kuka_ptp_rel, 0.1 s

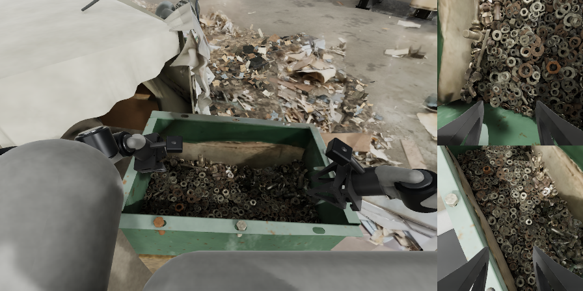R joints -47 94 -81 -130 39 -1 -19, 353 -167 340, 35 65 -67, 88 -48 0, 42. L joints -12 74 -26 -125 -5 23 -47, 486 234 267, 31 -30 -90, -95 -7 -30, 49. Torso joints 345. Base. Camera 63 58 779, 69 1 -72, 0 -100 -1

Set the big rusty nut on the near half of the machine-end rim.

R: PTP_REL {A1 0.00, A2 0.00, A3 0.00, A4 -0.05, A5 0.01, A6 0.03, A7 0.00}
R: GRIP(43.6)
L: PTP_REL {A1 0.13, A2 -2.57, A3 -1.56, A4 0.07, A5 -1.20, A6 5.09, A7 0.00}
L: GRIP(50.4)
